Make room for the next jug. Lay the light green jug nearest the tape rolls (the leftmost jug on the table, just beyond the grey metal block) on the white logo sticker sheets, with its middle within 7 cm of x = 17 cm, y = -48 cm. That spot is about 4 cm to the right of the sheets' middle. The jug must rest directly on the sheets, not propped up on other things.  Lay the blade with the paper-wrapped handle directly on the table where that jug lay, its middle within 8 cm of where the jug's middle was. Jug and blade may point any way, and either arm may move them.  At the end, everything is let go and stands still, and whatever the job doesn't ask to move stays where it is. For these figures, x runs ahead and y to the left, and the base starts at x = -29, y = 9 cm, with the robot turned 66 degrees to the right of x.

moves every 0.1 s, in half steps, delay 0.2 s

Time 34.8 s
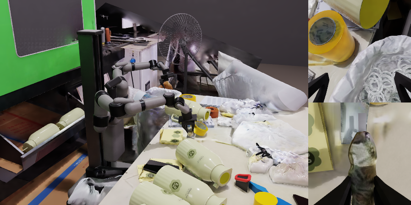C520 R555688637523597508596478483027e453644621 L532666789523571434403525493089e432636800

R530506463499504498504
R531512467499504498500
R541516465501502496490e531512517
R551518450501504496490e538516519
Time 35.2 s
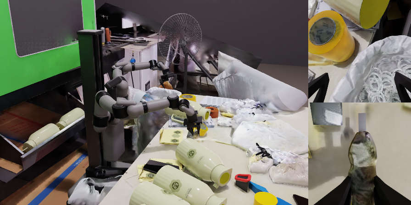C520 R561688629526596506595476480027e457647622 L532666789523571434403525493089e432636800

R534514468499504496504
R523532494
R523546507500496500490
R523550501
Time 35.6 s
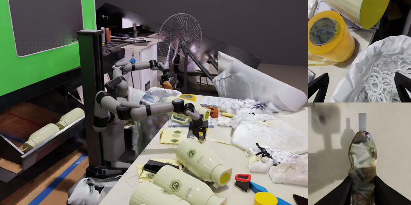C520 R567691621528596506594474477027e462650624 L532666789523571434403525493089e432636800

R517550494500500500504
R516532497
R513516502499500498490
R510512505
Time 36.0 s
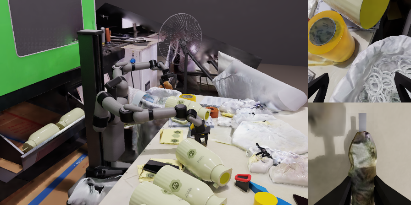C520 R570700620527596506594475477027e465653624 L532666789523571434403525493089e432636800

R508516504
R507516502
R505520503
R506518504
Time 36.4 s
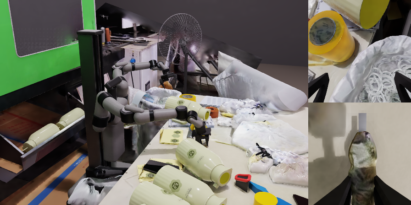C520 R571702620528596506594474477027e465654624 L532666789523571434403525493089e432636800

R506516504
R506516504
R505514503
R505510503499498498504
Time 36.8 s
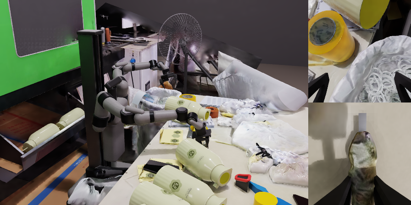C520 R571704620528596506594474477027e466655624 L532666789523571434403525493089e432636800

R504508505499498498490
R503506503497500499493
R503504503497500499493
R503504503499500498493
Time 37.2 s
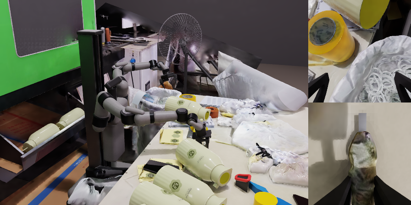C520 R571705620528596506594474477027e466656624 L532666789523571434403525493089e432636800

R504502501
R503502503
R503504503
R503504503
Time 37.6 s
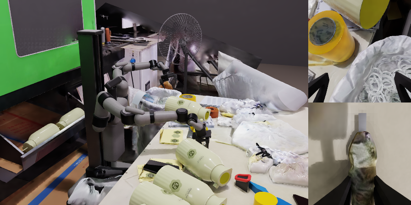C520 R571705620528596506594474478027e466656624 L532666789523571434403525493089e432636800

R505502503
R503502503
R503504501
R503502501
R503502503500500500538
R503504503500500500538
R503504501500500500527
R503504501498500501507
R503504501
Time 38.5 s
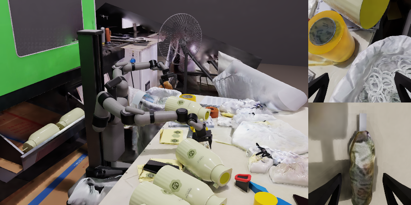C520 R571705620528596506594474478063e466656624 L532666789523571434403525493089e432636800

R503504503
R501504504
R497490505
R494476506
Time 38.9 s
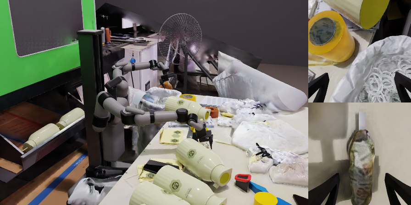C520 R572705620528596506594474478064e466655624 L532666789523571434403525493089e432636800

R490460508
R490446508
R478434503
R469428508
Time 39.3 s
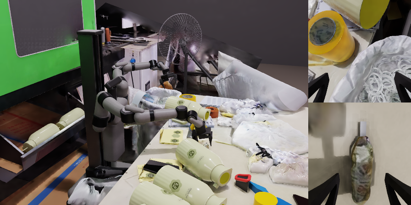C520 R570697622528596506594474479064e463651624 L532666789523571434403525493089e432636800

R445426518
R421434524
R427454515
R444464504
